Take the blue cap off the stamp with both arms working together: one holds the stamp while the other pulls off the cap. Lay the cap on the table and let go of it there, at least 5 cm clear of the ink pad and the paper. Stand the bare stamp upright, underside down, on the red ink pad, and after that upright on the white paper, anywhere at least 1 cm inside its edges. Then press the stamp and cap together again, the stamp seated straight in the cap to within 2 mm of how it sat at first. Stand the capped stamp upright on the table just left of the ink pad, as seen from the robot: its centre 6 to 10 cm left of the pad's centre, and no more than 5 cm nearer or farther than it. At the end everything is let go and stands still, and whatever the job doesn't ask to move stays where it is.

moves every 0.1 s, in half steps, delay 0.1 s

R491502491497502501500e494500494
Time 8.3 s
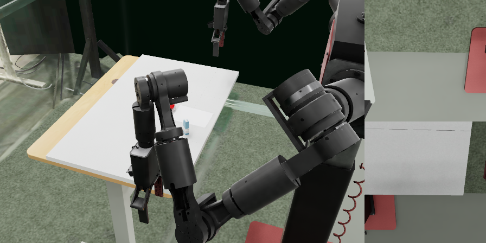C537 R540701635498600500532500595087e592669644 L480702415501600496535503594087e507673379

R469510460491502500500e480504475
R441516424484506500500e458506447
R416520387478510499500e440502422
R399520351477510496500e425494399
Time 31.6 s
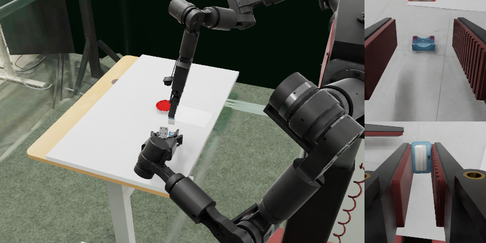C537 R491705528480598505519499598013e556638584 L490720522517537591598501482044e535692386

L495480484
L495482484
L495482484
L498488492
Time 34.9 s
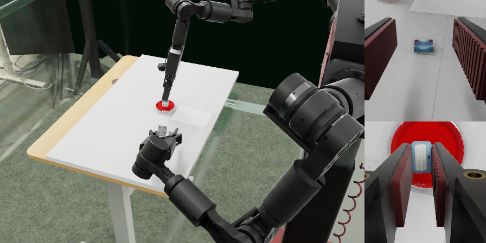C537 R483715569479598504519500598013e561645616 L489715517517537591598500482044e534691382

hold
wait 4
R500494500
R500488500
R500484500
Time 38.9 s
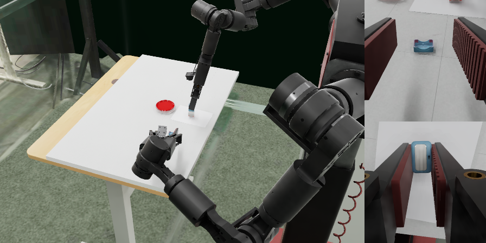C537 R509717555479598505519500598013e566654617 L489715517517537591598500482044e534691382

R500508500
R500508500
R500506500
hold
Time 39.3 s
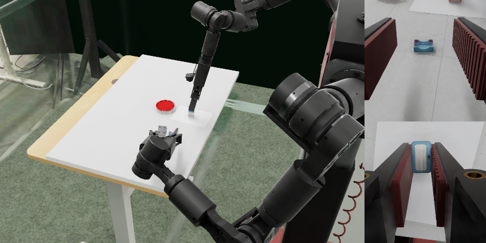C537 R509718555479598505519500598013e566655617 L489715517517537591598500482044e534691382

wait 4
R500494500
R500488500
R500484500
R500482500
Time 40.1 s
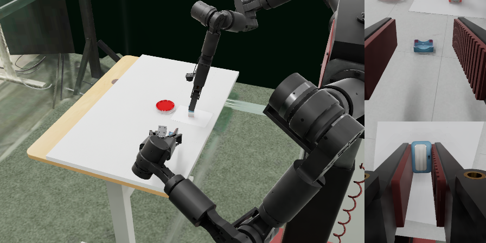C537 R509718555479598505519500598013e566654617 L489715517517537591598500482044e534691382

R500478500
R500474500
R498470499
R500472500
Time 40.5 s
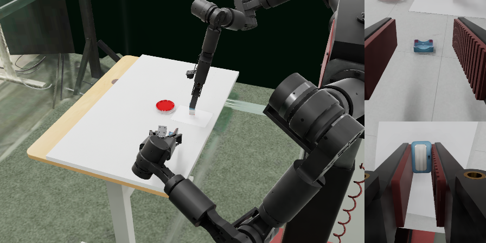C537 R510714555480598505519499598013e565653616 L489715517517537591598500482044e534691382

R500484500
R500494500
hold
hold
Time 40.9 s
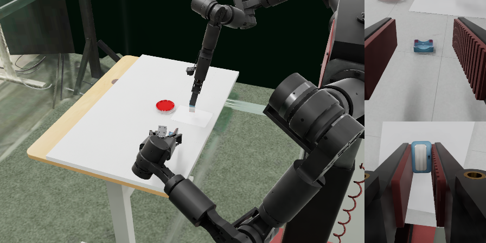C537 R510711555480598505519499598013e564651615 L489715517517537591598500482044e534691382

R493498492e498498495
R476498473497500501500e490494476
R456498451496500500500e484488455
R445496431e479482431
R441496420e477474417
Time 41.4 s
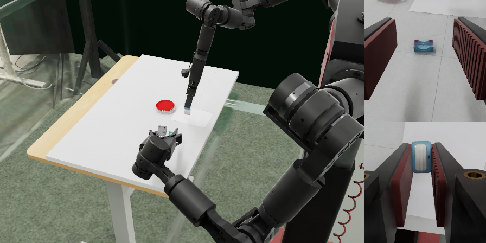C537 R505711551480598503519501598013e562650611 L489715517517537591598500482044e534691382

R446500416e480470411
R453502419e485470414
R466504433502498501500e491472424
R479504447503496499500e495476438
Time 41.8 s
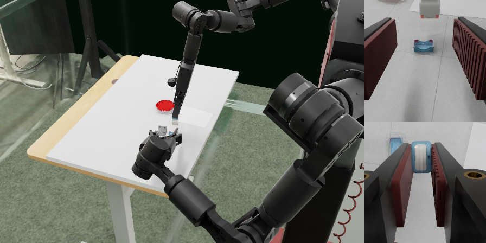C537 R494711535480598503520501598013e558645594 L489715517517537591598500482044e534691382

R489502466e499484461
R496500486e499492486
hold
hold
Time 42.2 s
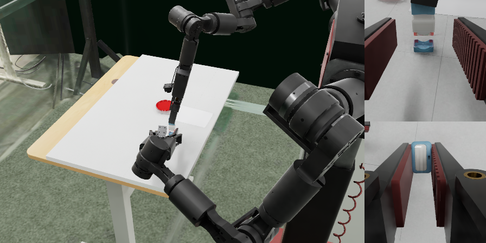C537 R491712528480598504518500598013e557641585 L489715517517537591598500482044e534691382

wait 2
R500502500
R501504498
R501504498
R500504500
R500504500
R500506500
R501506498
R501504498
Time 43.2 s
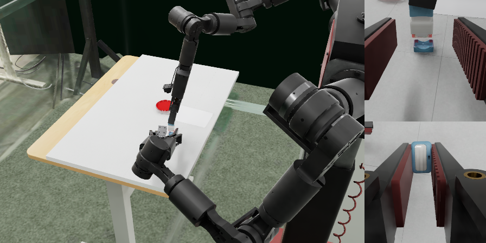C537 R490712527480598503517500598013e557641585 L489715517517537591598500482044e534691382

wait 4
R501504498
R502506496
R503508499
R502508501
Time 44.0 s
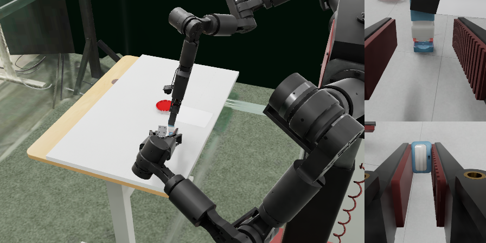C537 R490713527480598503517500598013e557642585 L489715517517537591598500482044e534691382

R500508500
R500508500
R500508500
R500508500
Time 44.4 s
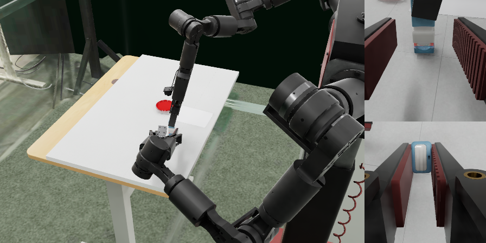C537 R490715527480598503517500598013e558642585 L489715517517537591598500482044e534691382

R500508500
R500508500
R500508500
R500508500
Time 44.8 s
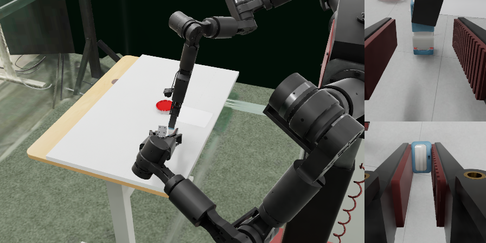C537 R490716527480598503517500598013e558643585 L489715517517537591598500482044e534691382

R502508501
R500508500
R500506500
hold
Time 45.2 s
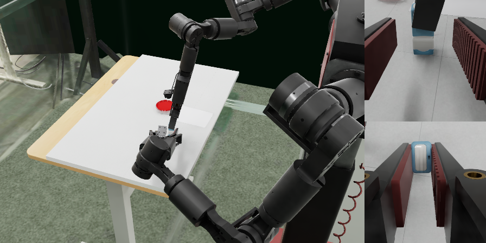C537 R490718527479598503517500598013e558644585 L489715517517537591598500482044e534691382

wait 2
R500494500
R502488501
R500484500
R500484500
R498478499
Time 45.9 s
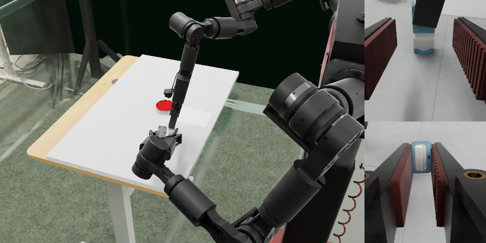C537 R491717527480598504517500599013e558643585 L489715517517537591598500482044e534691382

R498472499
R498470499
R499472502
R500482500
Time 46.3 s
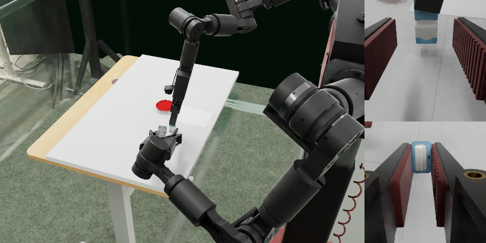C537 R491713527480598504517499598013e557641584 L489715517517537591598500482044e534691382

R500492500
hold
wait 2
R471506544e496500528
R424518629e492498578
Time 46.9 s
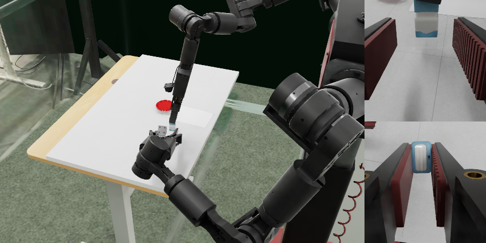C537 R490711528480598504516500599013e557640586 L489715517517537591598500482044e534691382

R415520659e494498590
R456512597e499500552
R491502525
hold
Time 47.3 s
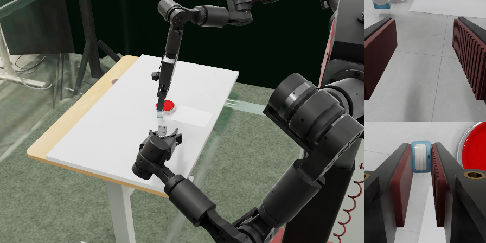C537 R479714550480598504518499598013e556640598 L489715517517537591598500482044e534691382

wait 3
R500504500
R498506499
R497508501
R500508500
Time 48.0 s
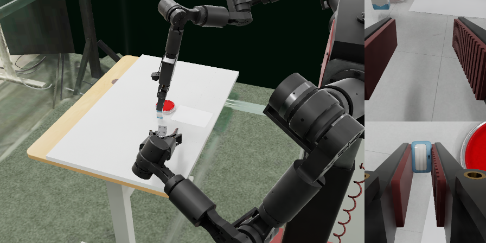C537 R478714550480598504518500598013e556640598 L489715517517537591598500482044e534691382

R500506500
R500506500
R500504500
R500504500
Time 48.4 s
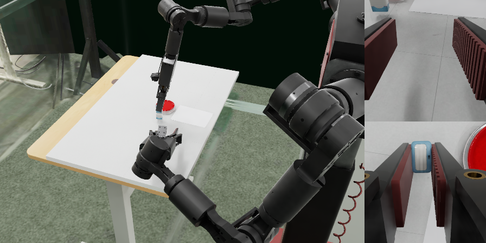C537 R478714549479598503518500598013e556640598 L489715517517537591598500482044e534691382

R500506500
R502506501
R500506500
R500506500
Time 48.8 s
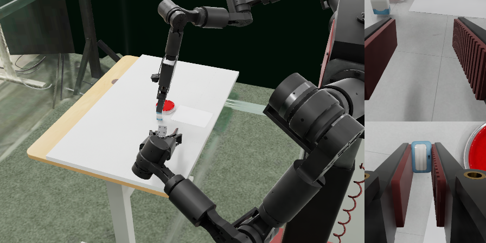C537 R478715549480598503518500598013e556641598 L489715517517537591598500482044e534691382

R500506500
R500506500
R500504500
R500504500
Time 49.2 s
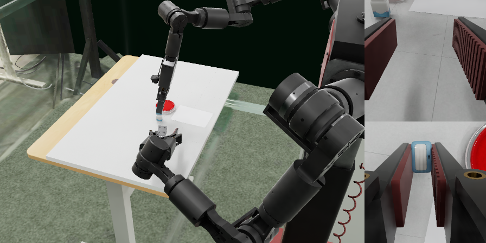C537 R478716549480598503518500598013e556641598 L489715517517537591598500482044e534691382

hold
hold
hold
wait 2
R500500500502500501537
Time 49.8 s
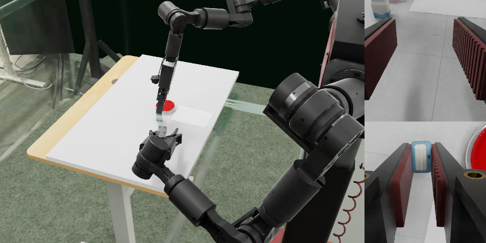C537 R478717549480598503518500598013e557641597 L489715517517537591598500482044e534691382

R500500500502500501537
R500500500500500500528
R500498500500500500509
R500492500
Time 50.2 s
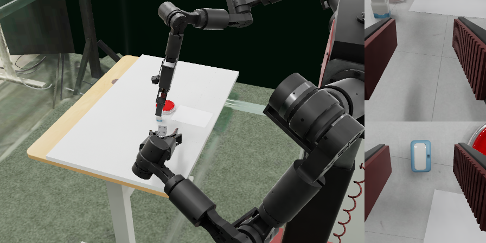C537 R478717549479598504517500598048e557641597 L489715517517537591598500482044e534691382

R500488500
R500482500
R500478500
R500476500
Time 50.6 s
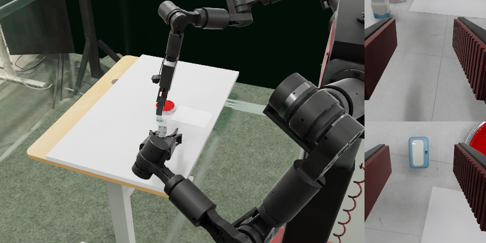C537 R479716550480598505517499598048e556641597 L489715517517537591598500482044e534691382

R500476500
R500476500
R498474499
R498474499
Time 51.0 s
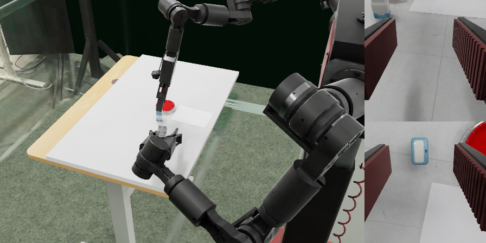C537 R479711549480598505517499599048e556639597 L489715517517537591598500482044e534691382

R500476500
R500476500
R500476500
R500484500
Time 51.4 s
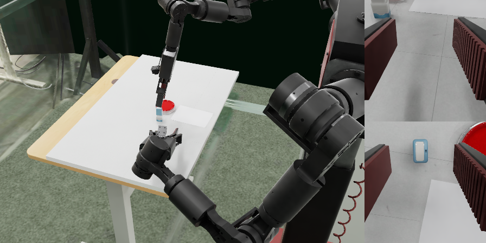C537 R479707549480598505517499599048e555637597 L489715517517537591598500482044e534691382

R500494500
hold
hold
hold
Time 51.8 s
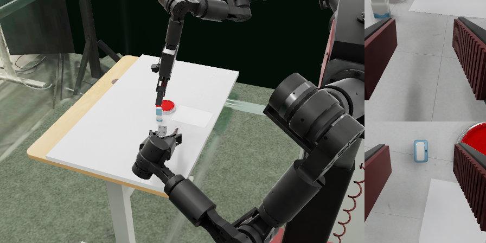C537 R479705549480598505517499599048e555636597 L489715517517537591598500482044e534691382

hold
hold
hold
hold
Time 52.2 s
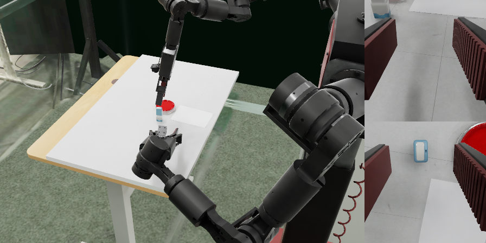C537 R479705549480598505517499599048e555636597 L489715517517537591598500482044e534691382

hold
hold
hold
hold
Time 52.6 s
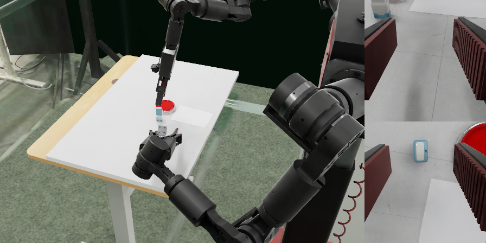C537 R479705549480598505517499599048e555636597 L489715517517537591598500482044e534691382

hold
